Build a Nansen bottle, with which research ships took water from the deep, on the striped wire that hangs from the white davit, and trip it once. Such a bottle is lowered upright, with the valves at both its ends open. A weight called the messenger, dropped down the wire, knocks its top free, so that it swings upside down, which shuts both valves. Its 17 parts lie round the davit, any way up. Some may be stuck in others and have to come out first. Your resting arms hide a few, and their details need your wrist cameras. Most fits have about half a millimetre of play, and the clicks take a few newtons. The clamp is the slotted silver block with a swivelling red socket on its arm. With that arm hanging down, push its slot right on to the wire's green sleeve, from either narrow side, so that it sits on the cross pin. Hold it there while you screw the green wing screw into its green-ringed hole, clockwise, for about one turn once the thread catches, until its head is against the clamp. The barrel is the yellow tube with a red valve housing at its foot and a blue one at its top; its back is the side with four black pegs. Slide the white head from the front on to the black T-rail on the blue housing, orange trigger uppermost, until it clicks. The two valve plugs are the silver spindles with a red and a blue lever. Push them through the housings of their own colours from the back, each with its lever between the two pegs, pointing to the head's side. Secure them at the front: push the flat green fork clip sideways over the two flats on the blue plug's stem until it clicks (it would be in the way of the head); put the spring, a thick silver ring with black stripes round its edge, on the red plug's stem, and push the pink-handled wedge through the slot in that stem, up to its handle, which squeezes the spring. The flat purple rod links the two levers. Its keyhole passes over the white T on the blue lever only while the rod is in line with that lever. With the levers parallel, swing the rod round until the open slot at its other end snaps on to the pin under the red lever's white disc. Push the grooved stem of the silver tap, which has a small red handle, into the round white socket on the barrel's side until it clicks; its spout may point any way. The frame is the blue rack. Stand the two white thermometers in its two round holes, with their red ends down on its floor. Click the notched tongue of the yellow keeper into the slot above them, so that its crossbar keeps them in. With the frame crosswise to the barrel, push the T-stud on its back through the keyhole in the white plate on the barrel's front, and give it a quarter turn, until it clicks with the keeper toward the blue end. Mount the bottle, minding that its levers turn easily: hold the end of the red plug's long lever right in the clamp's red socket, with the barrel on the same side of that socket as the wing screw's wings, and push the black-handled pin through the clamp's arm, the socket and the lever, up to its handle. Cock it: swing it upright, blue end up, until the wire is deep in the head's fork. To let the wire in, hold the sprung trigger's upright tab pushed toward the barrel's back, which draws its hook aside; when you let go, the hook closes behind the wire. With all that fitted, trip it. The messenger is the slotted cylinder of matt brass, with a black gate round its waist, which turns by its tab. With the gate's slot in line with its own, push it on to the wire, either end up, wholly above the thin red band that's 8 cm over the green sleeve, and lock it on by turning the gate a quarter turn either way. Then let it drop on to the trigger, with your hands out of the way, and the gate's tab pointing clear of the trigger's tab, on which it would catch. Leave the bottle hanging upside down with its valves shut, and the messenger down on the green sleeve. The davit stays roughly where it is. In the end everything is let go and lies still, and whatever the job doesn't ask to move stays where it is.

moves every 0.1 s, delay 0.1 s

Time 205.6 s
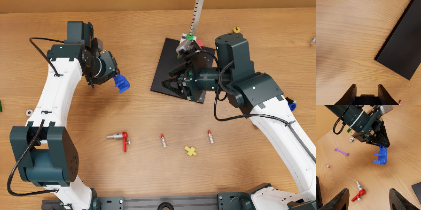C571 R506659324416549525545538581044 L470694345544586528581449530024

R499496499 L529452491510500484490
R500496499 L530451490510500483490
R500496499 L529453488509501484490
R500496499 L528451485508502484490
R500496499 L525455484508503484490
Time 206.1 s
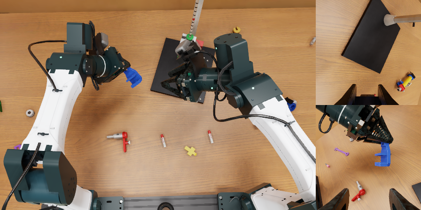C571 R506659324416549525545537581044 L480680344558573537571433522024

R500496499 L523458484507503485490
R500496499 L518466486505502488490
R500496499 L516469486504502490490
R500495499 L514472487504502492490
R500495499 L513473487504502492490
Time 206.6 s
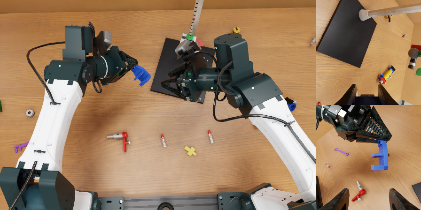C571 R506659324416549525546538581044 L486672341567563540562423517024

R500495499 L511474488505502493490
R500495499 L509476489504502494490
R501495499 L508478490504502495490
R501495499 L508479490504502495490
R501495500 L508478490504502495490
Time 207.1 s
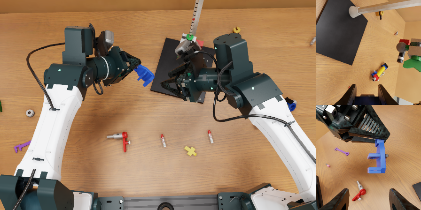C571 R506659324416549524546538581044 L488668339570559541559420514024

R500495500 L508477489504502495490
R500495500 L507479490504502495490
R500495500 L506481491503502496490
R500495500 L505484492503501497490
R500495500 L504485493503501497490
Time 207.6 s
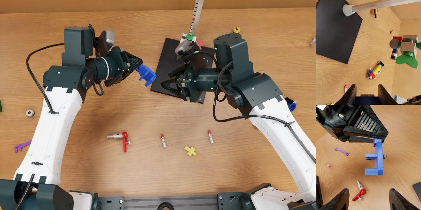C571 R506659324416549524546538581044 L489666338572556541557418512024

R500495500 L504485493503501497490
R500495500 L504485493503501498490
R500496500 L504485493503501498490
R500498500 L503485493503501498490
L503485493503501498490
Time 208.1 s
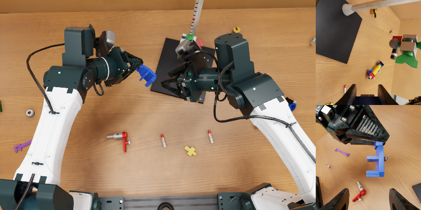C571 R506657324416548525545537581044 L489666338572556540556418512024

L503485493503501498490
L503485493503501498490
L503484493503501498490
L503487494502501498490
L503492496
L502495498
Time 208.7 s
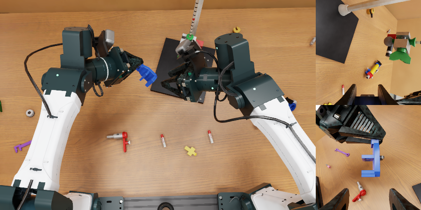C571 R506657324416548525545537581044 L490664337573554541555417510024

L502496498
L502495498
L501496498
L501496498
L501496498
L501496498
L501496499
L501496499
L501496499
L501496499
L501496499
L501496499
L500496500
L500496500
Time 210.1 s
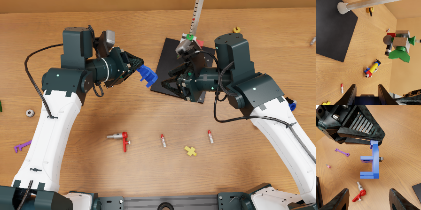C571 R506657324416548525545537581044 L490663337574554541555417510024

L500497501
L500497501
R499502501 L500497501
R497503501 L500497501
R494506501 L500497501
R492509502499500500500 L500497501
R494511502 L500497501
R494515503496500499500 L500497501
R494518503496500498500 L500497501
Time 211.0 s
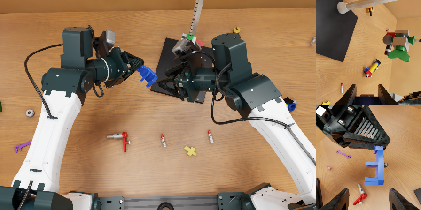C571 R504656323415547525544536582044 L490663337574554541555417510024

R493520504496500498500 L500498501
R495517504497500498500
R496517503496501498500
R496517503496501498500
R497516503497500498500
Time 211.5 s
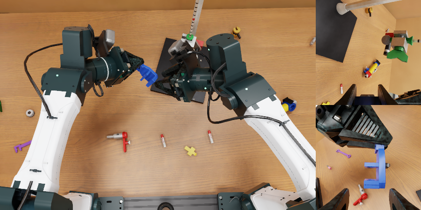C571 R502658324415548524544537582043 L490663337574554541555417510024

R498516503497500498500
R499515503497501498500
R499513502497500498500
R499513502
R499513503
R499512502
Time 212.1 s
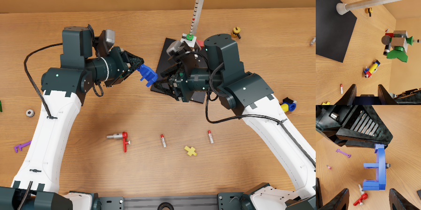C571 R501659324416548523544537582043 L490663337574554541555417510024

R499512502
R500511502
R500511502
R500511502
R500511502
R499511502
R500510501
R500507500
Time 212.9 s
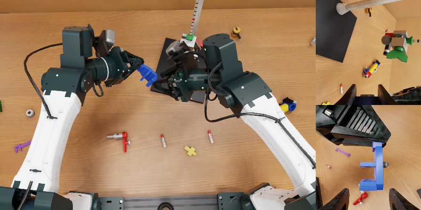C571 R501661324416549523544538581043 L490663337574554541555417510024

R500505500
R500505500
R500505500
R500505500
R500505500
R501505500
R501505500
R501504500
R501504500
R501504499
R499504500
R497505500
R495506501500501500500
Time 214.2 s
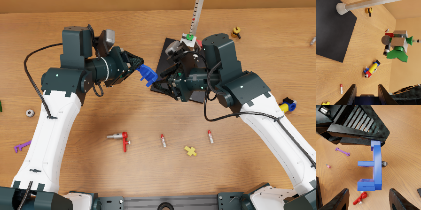C571 R501662324416550522544539581043 L490663337574554541555417510024

R493506502
R494508501
R495510501499501499500
R496510501
R497509501
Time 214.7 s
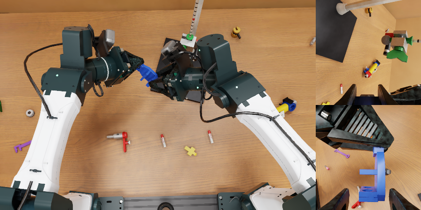C571 R498662325416549523544537582043 L490663337574554541555417510024

R499508500
R500507500
R500506499
R500506499
R500506499
R500506499
R500506500
R500505500
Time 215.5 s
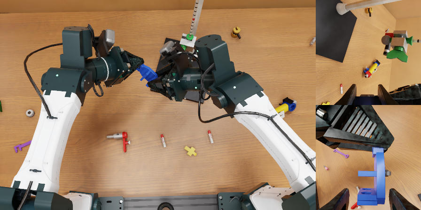C571 R498663325416549524545537582043 L490663337574554541555417510024

R501503500
R501503500
R500503500
R500502500
R500502500
R500502500
R500502500
R500502500
R500502500
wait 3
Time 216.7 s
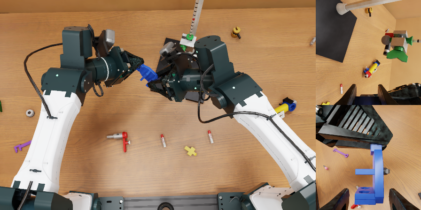C571 R498664325416550523545537581043 L490663337574554541555417510024

hold
R499501500
R498502500
R497502501
R497502501
R498501501
hold
